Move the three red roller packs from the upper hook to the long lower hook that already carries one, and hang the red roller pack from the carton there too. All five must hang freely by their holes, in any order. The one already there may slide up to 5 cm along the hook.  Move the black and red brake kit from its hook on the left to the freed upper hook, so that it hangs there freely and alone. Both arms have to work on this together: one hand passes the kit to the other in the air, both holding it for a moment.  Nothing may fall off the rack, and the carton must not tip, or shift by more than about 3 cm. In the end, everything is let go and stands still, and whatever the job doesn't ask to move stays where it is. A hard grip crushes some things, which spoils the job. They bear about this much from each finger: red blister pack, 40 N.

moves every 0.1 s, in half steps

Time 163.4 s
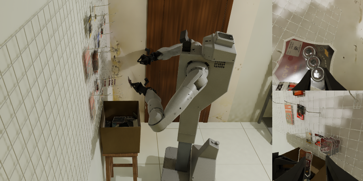C534 R507749731427491432432500573031e637760828 L492782696427504569535588532020e540766551 E500529

L464448512503498504500
L467470507
L475486505
L482496502
L484492501
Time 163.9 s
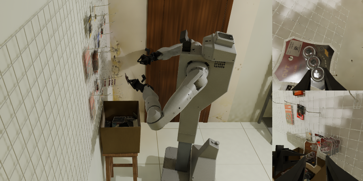C534 R507749731427491432432500573031e637760828 L486776698427502568533588533020e537764553 E500529

L484492503
L482492504
R500496500 L482490504
R500496500 L482490504
L482490504
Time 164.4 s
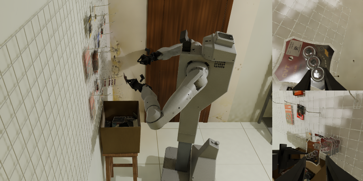C534 R507749731427491432432500573031e637760828 L483776698427503568533588533020e536764554 E500529

L488492502
L494492501
R500496500 L498492500
L498494500
L498494500
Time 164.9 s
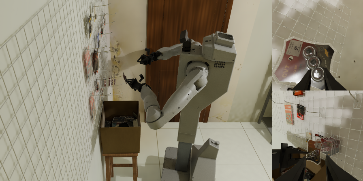C534 R507749731427491432432500573031e637760828 L482775698427502568533588533019e536763554 E500529

L498494498
R500496500 L498496500
hold
hold
L500496500
L500496500
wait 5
L496496499
L489494498
L485494499
L485494499
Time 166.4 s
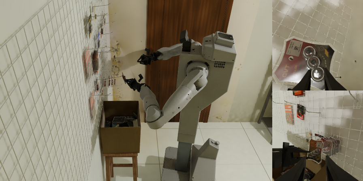C534 R507749731427491432432500573031e637760828 L480775698427503568533588533019e535763554 E500529

R500496500 L488496501
L488498501
L492496502
L498496500
R500496500 L500494502
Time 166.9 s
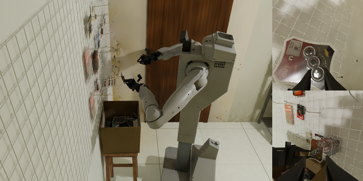C534 R507749731427491432432500573031e637760828 L478775698427503568533588533019e535763554 E500529

L502496502
L502496502
L502496502
L500496502
hold
R500496500 L500496500
R500496500 L500496500
hold
L500496500
hold
R500496500 L492502500
L485506499
L477510499499500506500
R500496500 L475510499501500512500
L469506500502498520500
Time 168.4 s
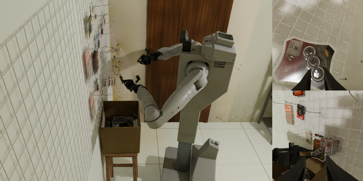C534 R507749731427491432432500573031e637760828 L473777698427498568528590533019e534763555 E500529

R500496500 L469506500501498522500
L474508501500500520500
L484504501501500512500
L487504499
L487502499501500504500
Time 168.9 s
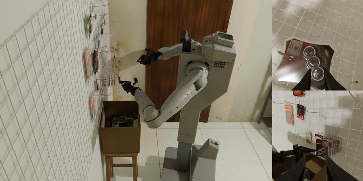C534 R507749731427491432432500573031e637760828 L468778698428489568517593533019e533765558 E500529

L488502501
L485504499501498504500
L487504499501500506500e503510505
L490504500
R500496500 L494502499
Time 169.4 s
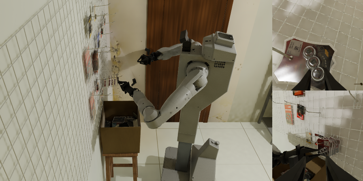C534 R507749731427491432432500573031e637760828 L465779698428486568514593534019e533766558 E500529

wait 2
R500496500
hold
R500496500
R500496500
hold
L500496500
R500496500 L500496500
R500496500 L500496500
L500496500
R500496500
L500496500500500500517
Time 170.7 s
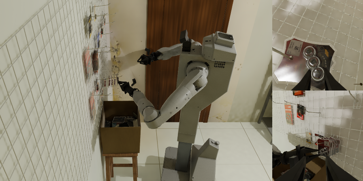C534 R507749731427491432432500573031e637760828 L465779698428486568514593534022e533766559 E500529

L500496500500500500517
L500496500500500500511
hold
hold
hold
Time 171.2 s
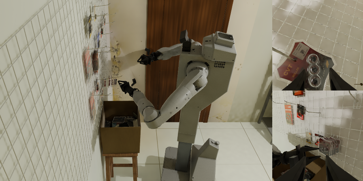C534 R507749731427491432432500573031e637760828 L465779698428485568513593534035e534766558 E500529

hold
L518500486
L533502473
L555498468
L567500469
L561500479
L559494477
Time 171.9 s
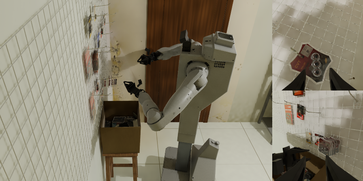C534 R507749731427491432432500573031e637760828 L478778694429485569513593535035e539765552 E500529

L562490473496498501500
R500496500 L569488467
L544494478
R500496500 L527488462492496500533
L520480441486494501533e548468449
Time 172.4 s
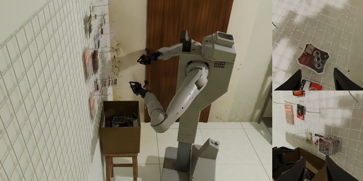C534 R507749731427491432432500573031e637760828 L490776688428488569513594530056e545762545 E500529

R500496500 L525470425486492503520e562456436
R500496500 L510472420484490503500
L502482422482492500500
L491470420482492504500
L491468447489494506500
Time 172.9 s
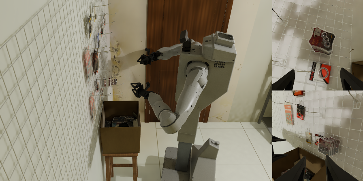C534 R507749731427491432432500573031e637760828 L492771670424495565509598518068e558751532 E500529

L493472448489494504500
L498474441484496501500
L496464425482494504500
R500496500 L490472443489492504500
L493474448489494504500
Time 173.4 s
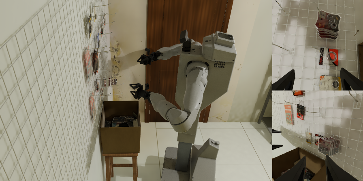C534 R507749731427491432432500573031e637760828 L490766657422501563507600507068e571740524 E500529

L499474445486496503500
L496466423482492504500
R500496500 L492472442489492504500
R500496500 L495472448489494504500
L499472445486496503500
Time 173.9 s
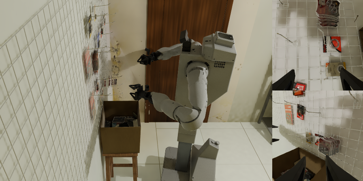C534 R507749731427491432432500573031e637760828 L490762645420507560505600495068e583732519 E500529

L496468425482492504500
R500496500 L492472442489492504500
L487474450490494502500
R500496500 L483470448488496501500
R500496500 L475462432484494503500
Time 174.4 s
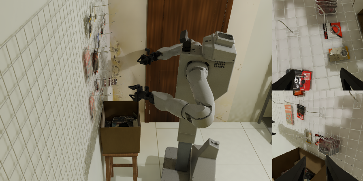C534 R507749730427491432432500573031e637760828 L488755632418512556504599484068e595725517 E500529

R500496500 L481468447489494506500
L469476458493494504500
R500496500 L456474464492496500500
R500496500 L444464457492496502500
L463468471497496505500
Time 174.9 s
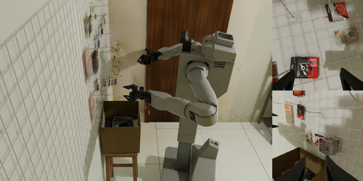C534 R507749730427491432432500573031e636760828 L478748620415513551501597477068e599723516 E500529

R500496500 L460480484
R500496500 L445480491
R500496500 L430472490500500498500
L453474491
L456478497
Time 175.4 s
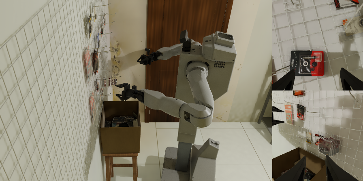C534 R507749730427491432432500573031e636760828 L466744618415514551502597476068e591726517 E500529

L444478497
R500496500 L429474494
L453474498
R502496498 L461484500
L461488498
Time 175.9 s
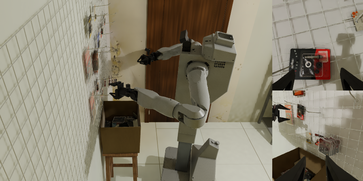C534 R507749730427491432432500573031e636760828 L454741617415515551502597476068e583729519 E500529

L456488497
L469488500
L476488503
L478492501
L480494500
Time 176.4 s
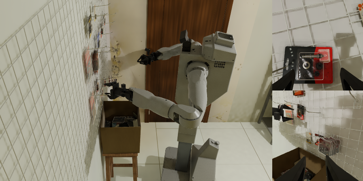C534 R507749730427491432432500573031e636760829 L446740616415515551503597476068e577731520 E500529

L484492501
L484492501
R498496502 L484492499
R500496500 L484492499
L488492501
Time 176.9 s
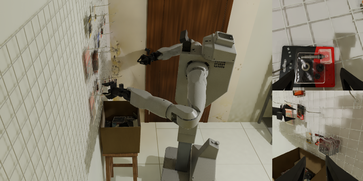C534 R507749730427491432432500573031e636760829 L443740617415515551503597476068e574732521 E500529

L494492499
L500492498
L500494498
L500494498
L500494498
R500496500 L500494498
L500496500
L500496500
hold
L500496498
hold
L500496500
L500496500
R500496500
R500496500
L489492504498500500500
L481490508
L482488512498502502500
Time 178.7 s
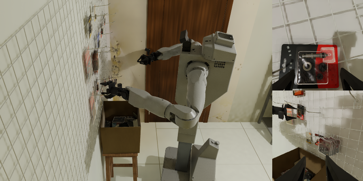C534 R507749730427491432432500573031e636760829 L440739617415515550502597475068e572732522 E500529

L486492513
L485496507
R500496500 L485494505
R498496500 L485494507
R500496500 L485496505
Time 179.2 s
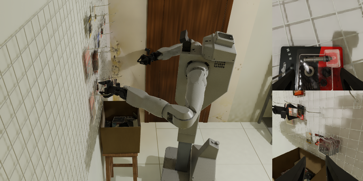C534 R507749730427491432432500573031e636760829 L436738618415515551502597475068e569733524 E500529

L487498505
L493498504498500498495
R498496500 L499496504498500500495
R500496500 L501494504500500500490
L501496504502500500490
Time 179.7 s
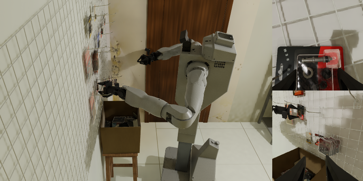C534 R507749730427491432432500573031e636760829 L435738618415516550502596474057e568734524 E500529

L501496504502500500490
R498496500 L500498502500500500490
R500496500 L500496502500500500495
L500498502500500500495
L500498502500500500495
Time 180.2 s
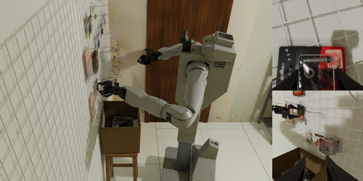C534 R507749730427491432432500573031e636760828 L435738618415515551502597474055e568733524 E500529

R500496500 L500496500500500500505
R500496500
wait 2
R498496500
R500496500
R500496500
hold
R500496500
R500496500
hold
R500496500
R500496502
R500496500
L514494499
R500496500 L531490500
R500496500 L549488500
R500496500 L558486494
R500496500 L562486493
L562486493
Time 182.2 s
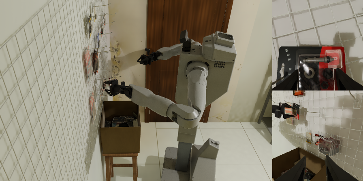C534 R507749730427491432432500573031e636760828 L447736619416516551502597474055e576730521 E500529

L562488493
R500496500 L562486493
L558486494
L554486495
L544482495
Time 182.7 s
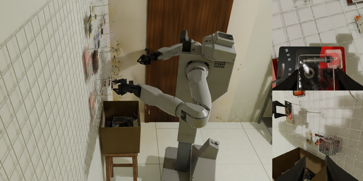C534 R507749730427491432432500573031e636760828 L461734619415515551502597474055e588726518 E500529

R500496500 L536478495
L536482497
R500496500 L543484501500500500500
L551488520504506499500
L556492535506510499500
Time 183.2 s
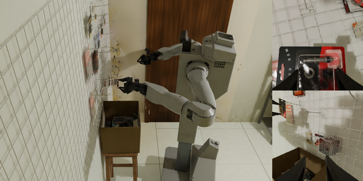C534 R507749730427491432432500573031e636760828 L472732621417516553502597475055e594724517 E500529

R500496500 L546494535506510499500
L528500547506512499500
L515506560508516498500
L512510575509518496500
R500496500 L510508555507514496500
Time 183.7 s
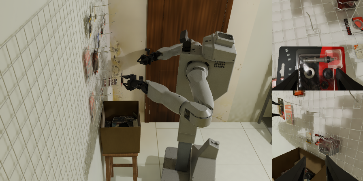C534 R507749730427491432432500573031e636760828 L478732635424513563501598481055e590726517 E500529

R500496500 L509506553506514499500
L511510561507514496500
L512514575509518496500
R500496500 L510510555507514496500
L509510551505512497500
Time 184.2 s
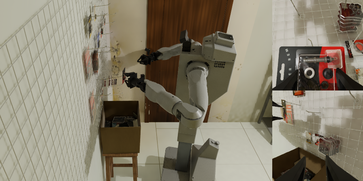C534 R507749730427491432432500573031e636760828 L481736649432511573502599486055e579730520 E500529

L506510558507514496500
R500496500 L507512574510518498500
L507508554508512498500
R500496500 L503512553505512497500
L495508554505512497500
